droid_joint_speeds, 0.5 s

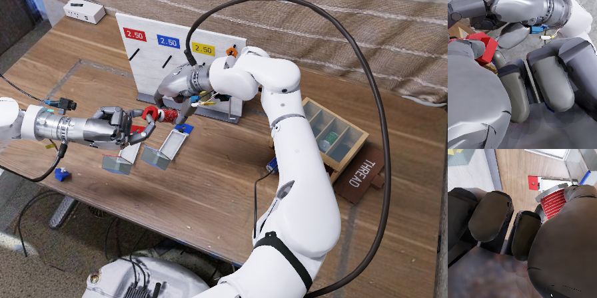R joints 10 -40 -65 -72 -21 54 32, 556 -25 211, -21 18 -96, -59 -81 -2, 29, tips -14 -148 235, -12 -183 235, 4 -138 136, 28 -137 128, 37 -151 114. L joints -4 70 95 -120 138 21 20, 505 10 262, 92 -39 3, -39 -91 15, 10, tips -49 158 217, -48 175 218, -24 140 125, -1 144 121, 16 150 113. Camera 84 -330 901, 52 18 -84, 33 -94 0

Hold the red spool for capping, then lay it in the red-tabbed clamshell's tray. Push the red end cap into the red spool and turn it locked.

[0.01, -0.03, 0.00, -0.09, 0.03, -0.04, 0.06, 1.00, 0.000, 0.000, 0.000, 0.000, 0.000, 0.000, 0.000, 0.000, 0.000, 0.000, 0.000, 0.000, 0.000, 0.000, 0.000, 0.03, -0.07, 0.00, 0.11, -0.01, 0.09, 0.05, 1.00, 0.000, 0.000, 0.000, 0.000, 0.000, 0.000, 0.000, 0.000, 0.000, 0.000, 0.000, 0.000, 0.000, 0.000, 0.000]
